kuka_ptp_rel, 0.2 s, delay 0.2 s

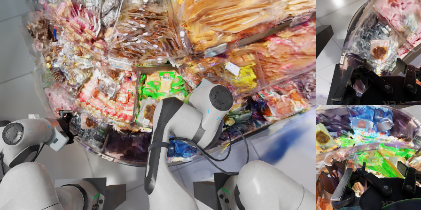R joints -40 -73 93 -162 103 112 -37, 315 -91 952, 17 20 -97, -20 97 17, 81. L joints -67 -63 133 -156 120 152 48, 302 366 814, 25 -23 -94, 97 0 26, 78. Camera 78 9 1852, 28 -1 -96, -4 -100 0

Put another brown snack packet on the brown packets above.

R: PTP_REL {A1 -0.02, A2 0.01, A3 -0.01, A4 0.05, A5 -0.02, A6 0.01, A7 0.02}
R: GRIP(81.3)
L: GRIP(78.2)
